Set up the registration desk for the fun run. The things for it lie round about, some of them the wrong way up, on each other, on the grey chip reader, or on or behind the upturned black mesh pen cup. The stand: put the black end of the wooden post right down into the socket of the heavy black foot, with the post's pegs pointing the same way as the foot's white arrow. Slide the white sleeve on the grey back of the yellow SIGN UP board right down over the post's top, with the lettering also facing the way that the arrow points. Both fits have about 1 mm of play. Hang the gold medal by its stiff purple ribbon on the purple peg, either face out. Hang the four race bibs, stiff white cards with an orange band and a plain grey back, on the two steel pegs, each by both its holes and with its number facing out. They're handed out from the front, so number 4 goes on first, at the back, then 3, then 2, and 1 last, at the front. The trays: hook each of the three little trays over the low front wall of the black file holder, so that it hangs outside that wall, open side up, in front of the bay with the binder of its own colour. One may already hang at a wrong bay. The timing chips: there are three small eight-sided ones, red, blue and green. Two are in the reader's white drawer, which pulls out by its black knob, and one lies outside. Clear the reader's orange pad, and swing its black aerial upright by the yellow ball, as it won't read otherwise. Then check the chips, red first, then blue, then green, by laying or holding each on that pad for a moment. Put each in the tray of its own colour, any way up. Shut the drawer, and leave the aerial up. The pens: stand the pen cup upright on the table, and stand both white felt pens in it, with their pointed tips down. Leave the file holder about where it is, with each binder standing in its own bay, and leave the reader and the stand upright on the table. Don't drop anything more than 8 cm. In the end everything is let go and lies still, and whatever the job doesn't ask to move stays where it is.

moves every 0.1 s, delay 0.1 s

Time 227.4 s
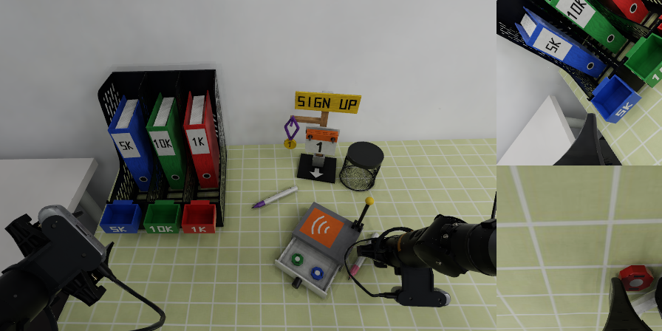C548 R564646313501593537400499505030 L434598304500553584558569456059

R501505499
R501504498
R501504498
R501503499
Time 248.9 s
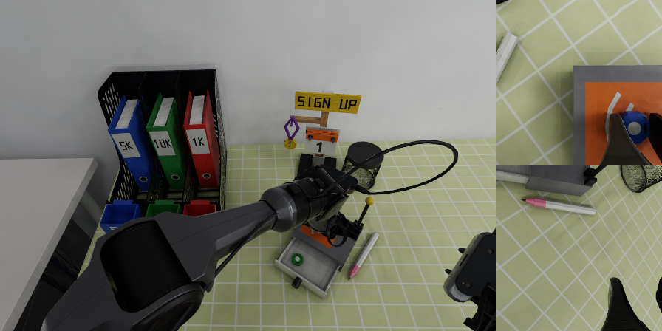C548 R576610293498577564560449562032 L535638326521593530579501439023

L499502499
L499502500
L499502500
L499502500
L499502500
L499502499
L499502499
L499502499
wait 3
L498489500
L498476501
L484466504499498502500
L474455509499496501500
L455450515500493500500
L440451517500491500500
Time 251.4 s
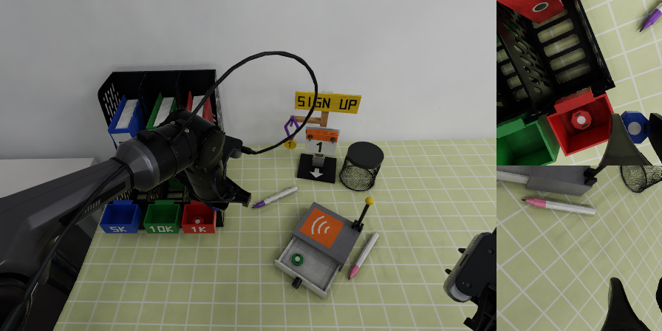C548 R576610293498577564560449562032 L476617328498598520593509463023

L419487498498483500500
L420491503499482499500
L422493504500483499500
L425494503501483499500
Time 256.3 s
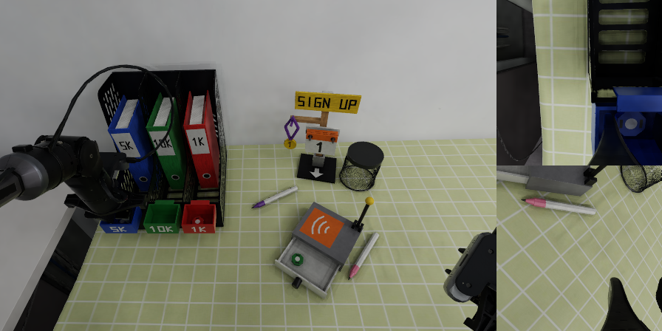C548 R576610293498577564560449562032 L427627328491599513600509499032

L508468499
L516464496501501500500
L533472490501502501500
L548481485500502502500
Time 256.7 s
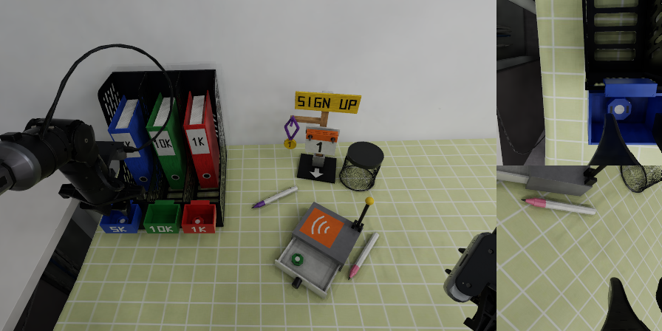C548 R576610293498577564560449562032 L431618327491599512600509497032

L560491477500503504500
L565496471500503505500
L568501471503503505500
L570504473505503504500
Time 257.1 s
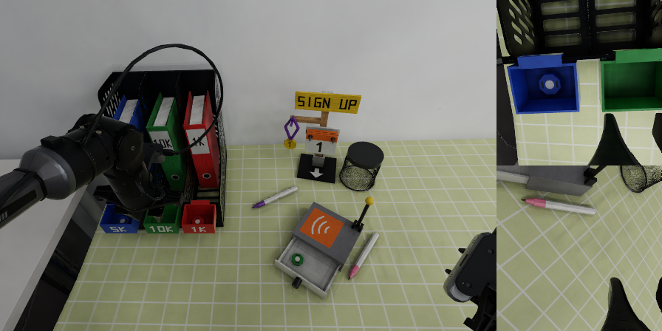C548 R576610293498577564560449562032 L450616320488599512599513492032

L571508483508503501500
L573512491509503499500
L574517499510503496500
L577517505511503493500
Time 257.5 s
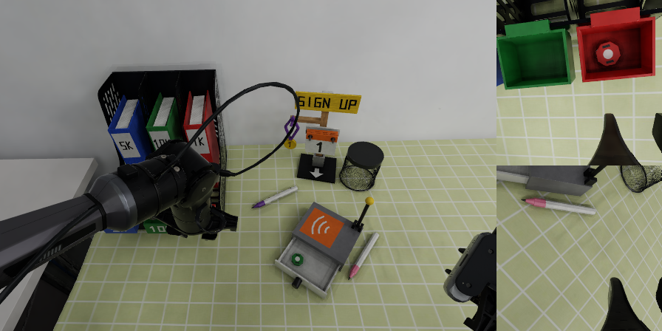C548 R576610293498577564560449562032 L474620313486597518598516488032

L578517503511503491500
L579518499510504490500
L574518492508504490500
L569517488507504490500
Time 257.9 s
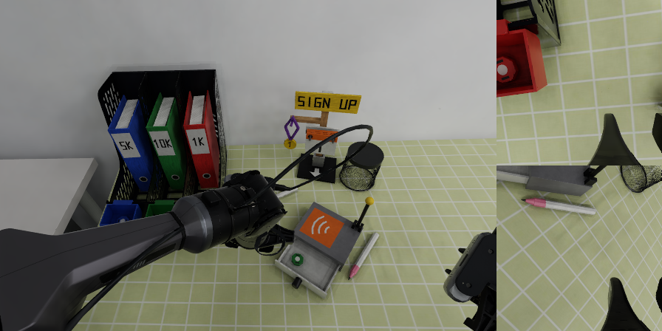C548 R576610293498577564560449562032 L498627312494596528598510485032

L554512488506503491500
L542508490505502493500
L529504494503502495500
L522502496503501496500
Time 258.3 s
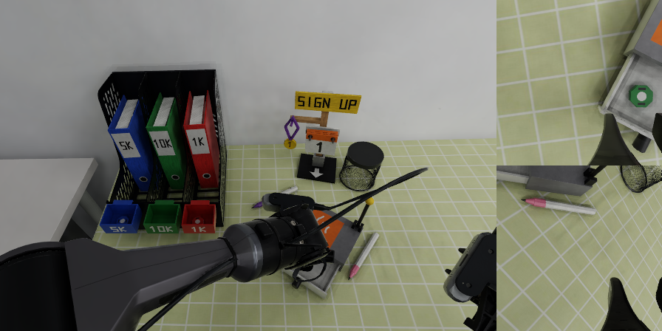C548 R576610293498577564560449562032 L514633307502595532598504482032

L514499499502501496500
L509498500502501497500
L506497502502501498500
L505497502
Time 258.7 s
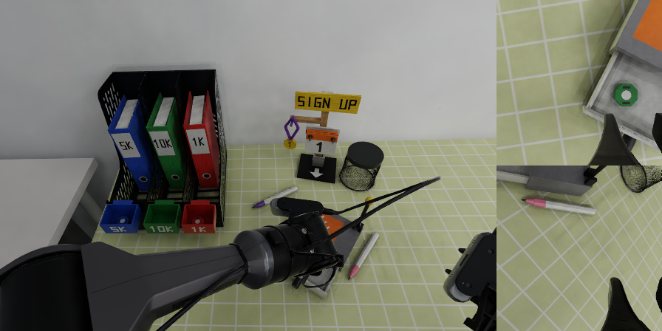C548 R576610293498577564560449562032 L517634307504594533598502481032

L505497501
L505496501
L505497501
L503498501
L502498501
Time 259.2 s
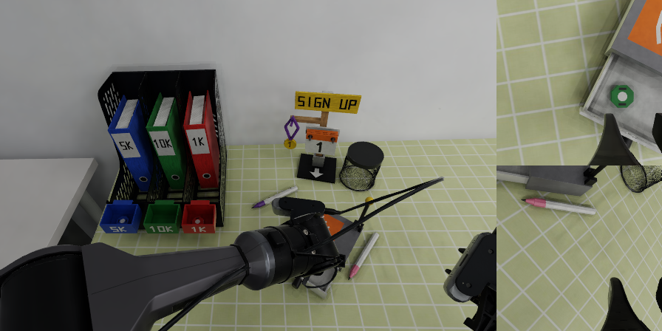C548 R576610293498577564560449562032 L518634307505594534598502481032

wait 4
L500506503
L500512506
L501521509
L502527511
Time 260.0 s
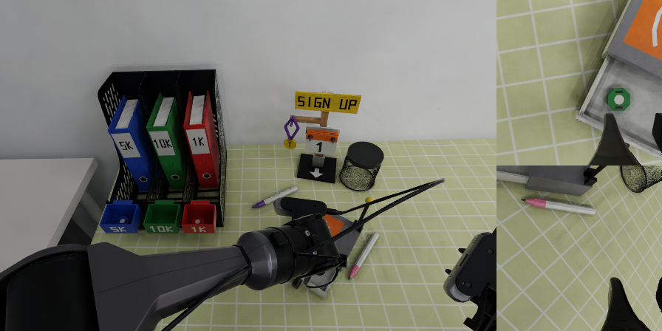C548 R576610293498577564560449562032 L520635307506594534598501480032

L500526511
L499523510
L498516507
L498512506
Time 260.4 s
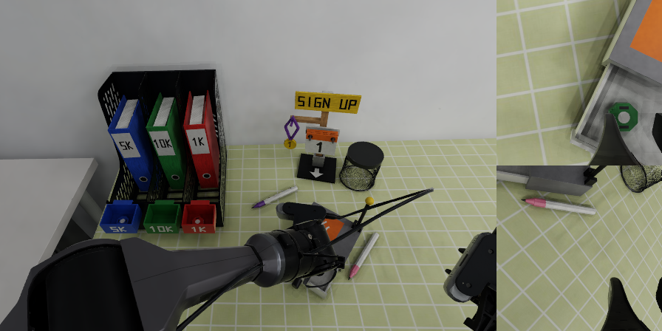C548 R576610293498577564560449562032 L521643310506594534598501479032

L497507504
L497505503
L496506502
L496506502
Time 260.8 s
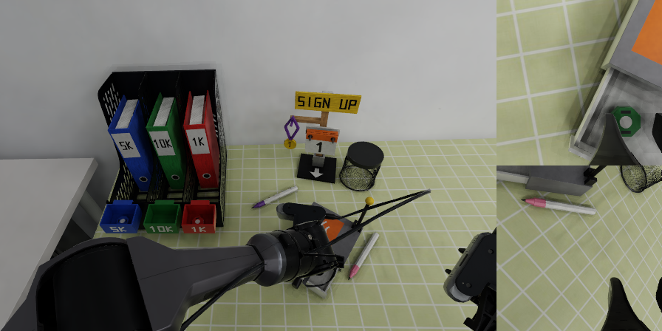C548 R576610293498577564560449562032 L521643311507594534598501479032

L496505502
L496505502
L496505501
L496505501
L497505500
L497504499
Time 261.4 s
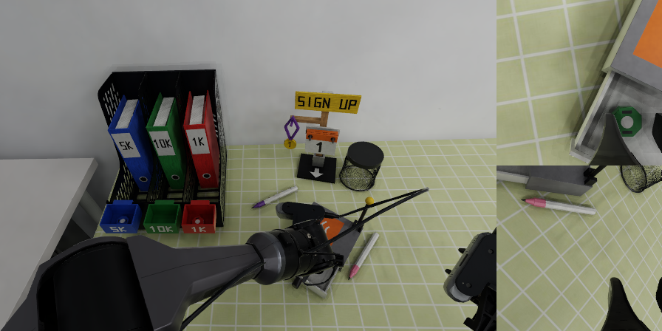C548 R576610293498577564560449562032 L521644311506594534598501480032

hold
L500498498
L500498499
L500498499
L500498499
L500498499
L500498499
hold
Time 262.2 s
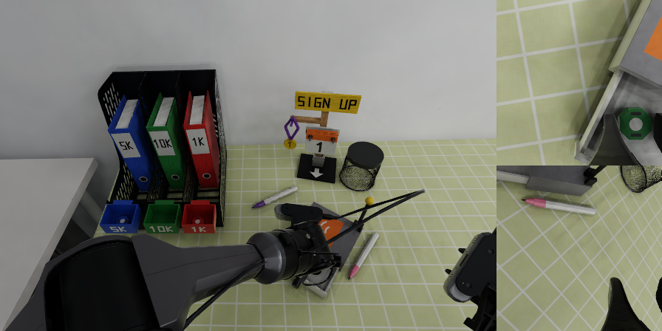C548 R576610293498577564560449562032 L520645311505594534598502480032

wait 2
L501499500500499499494
L501499500500499499494
L501499500500500499488
L500499500500500500488
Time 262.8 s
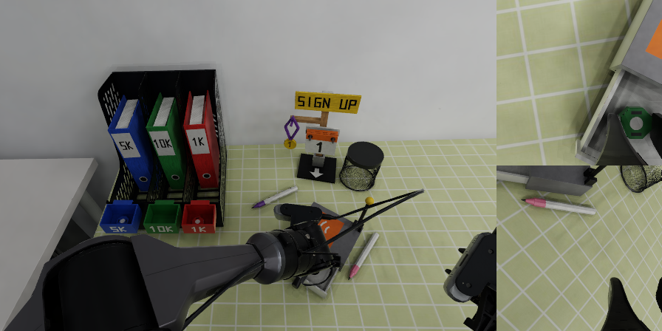C548 R576610293498577564560449562032 L520645311505594534598501481025

L501499500500500500489
L501499500500500500490
L501499500500500500494
L501499501500500499494
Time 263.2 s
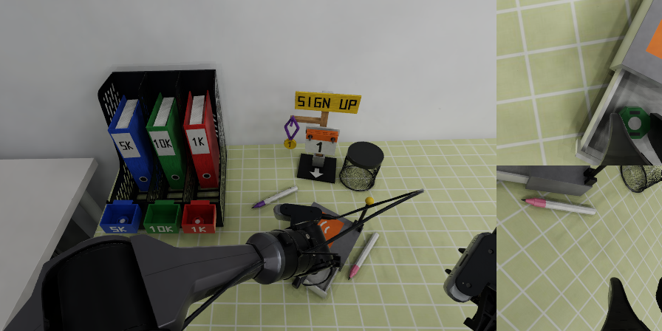C548 R576610293498577564560449562032 L520645311505594534598501481023

L501499501501500499494
L501499500501500500504
hold
hold
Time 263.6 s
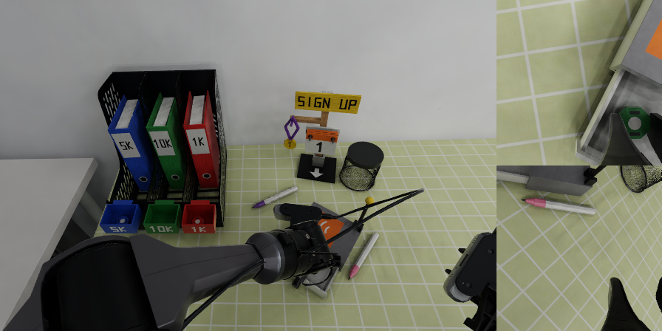C548 R576610293498577564560449562032 L520645311506594534598501481023

hold
L500488501
L500476501
L506466506500506500500
